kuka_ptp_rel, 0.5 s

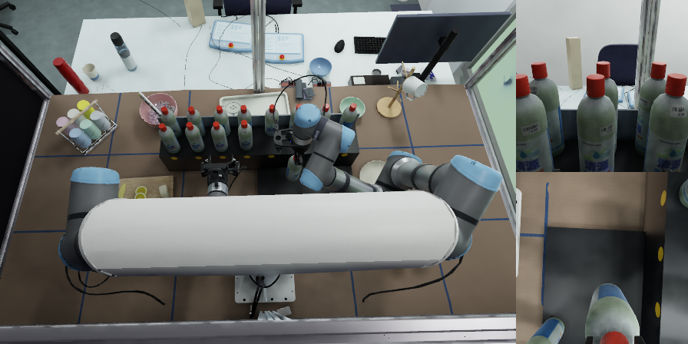R joints 40 -42 125 -136 116 -33, 386 -142 357, 0 0 -100, 100 3 0, 39. L joints -7 -109 -129 -87 -24 -80, 420 163 327, 94 -1 -34, -1 -100 0, 87. Camera -149 16 1496, 39 0 -92, -3 -100 -1

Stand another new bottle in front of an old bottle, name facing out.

R: PTP_REL {A1 5.41, A2 7.36, A3 -18.91, A4 9.10, A5 2.98, A6 19.41}
R: GRIP(0.0)
L: PTP_REL {A1 1.24, A2 2.75, A3 -2.49, A4 1.72, A5 0.97, A6 -2.12}
L: GRIP(87.8)
